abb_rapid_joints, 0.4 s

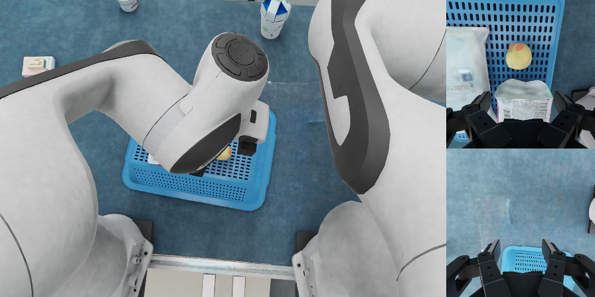R joints -22 -48 27 -163 22 117 31, 304 -223 249, 0 -1 -100, -100 -2 0, 56. L joints -21 -32 -31 -168 -12 130 12, 205 63 152, -3 20 -98, -100 7 5, 85. Camera 1 2 804, 30 2 -95, 7 -100 0
T_ROB_R: MoveAbsJ [-22.1,-47.6,27.2,-163.1,22.0,117.1,30.9], vmax, fine, tool0;
T_ROB_R: g_MoveTo 56.4;
T_ROB_L: MoveAbsJ [-20.6,-31.8,-31.1,-168.1,-11.5,129.8,11.7], vmax, fine, tool0;
T_ROB_L: g_MoveTo 85.0;

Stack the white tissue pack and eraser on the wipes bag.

T_ROB_L: MoveAbsJ [-14.1,-37.4,-24.0,-169.4,-6.1,127.4,19.7], vmax, fine, tool0;
